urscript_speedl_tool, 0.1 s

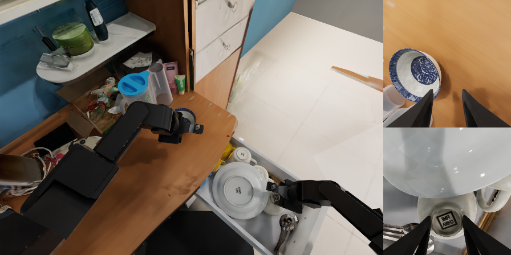R 333 738 99, -23 97 5, 31 2 95, 43. L -59 546 295, 18 95 26, -14 29 -95, 39. Base. Camera 646, -1 86 50, 100 2 0

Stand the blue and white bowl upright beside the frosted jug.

speedl(in_tool([0.000, 0.000, 0.000, 0.00, 0.00, 0.00]), a=5) # right
rq_move(255) # right
speedl(in_tool([0.036, 0.030, -0.077, 0.11, 0.46, -0.18]), a=5) # left
rq_move(152) # left
set_base([0.000, 0.000, 0.00])
